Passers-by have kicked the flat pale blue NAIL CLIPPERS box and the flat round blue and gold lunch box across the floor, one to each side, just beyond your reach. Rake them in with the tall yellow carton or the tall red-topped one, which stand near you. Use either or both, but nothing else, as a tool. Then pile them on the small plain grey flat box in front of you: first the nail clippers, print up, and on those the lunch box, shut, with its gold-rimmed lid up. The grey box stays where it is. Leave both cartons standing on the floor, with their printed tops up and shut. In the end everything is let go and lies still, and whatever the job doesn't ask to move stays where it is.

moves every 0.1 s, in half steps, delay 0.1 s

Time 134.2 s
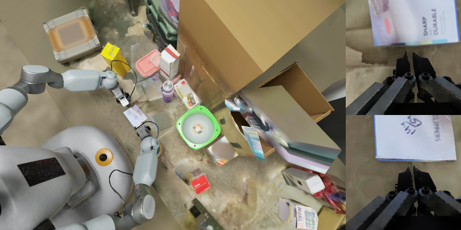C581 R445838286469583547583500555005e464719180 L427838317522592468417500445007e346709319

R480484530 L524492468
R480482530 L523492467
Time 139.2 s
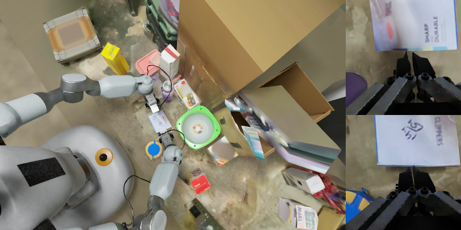C581 R485828275479585548592501540004e476710170 L474827306515593467409500458006e390709309

R488478532508498502500 L516492471494502497500
R488480532505500502500 L516490471495502496500
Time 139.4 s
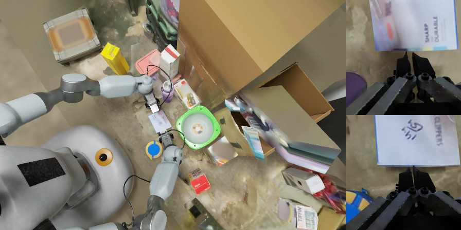C581 R485828275478585549592500540004e476710170 L474827306515593467409500458006e390709309

R488480532505500502500 L517490470495502496500
R486478533508498502500 L516490471494502497500
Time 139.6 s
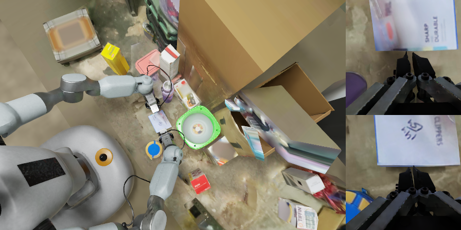C581 R485828275479585548592501539004e476710170 L474827306515593467409500458006e389709310

R486478533508498502500 L515492473494502497500
R486480533508498502500 L517492472495502496500
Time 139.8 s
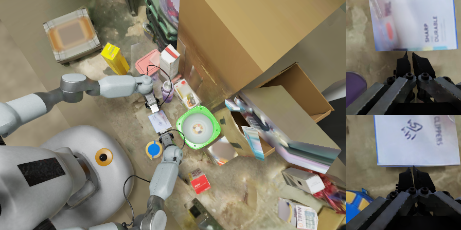C581 R485828275479585549592500540004e476710170 L474827306515593467409500458006e389709310

R487480530506498503500 L517492470495502496500
R487480530506498503500 L517490470495502496500
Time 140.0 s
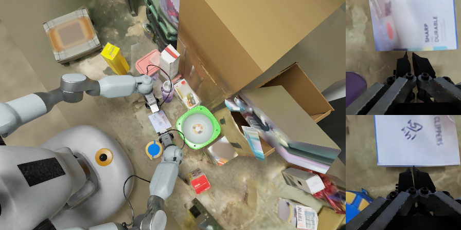C581 R485828275479585549592500540004e476710170 L474827306515593467409500458006e389709310

R488480532508498502500 L516492471495502498500
R487478535507500501500 L516492471495502498500
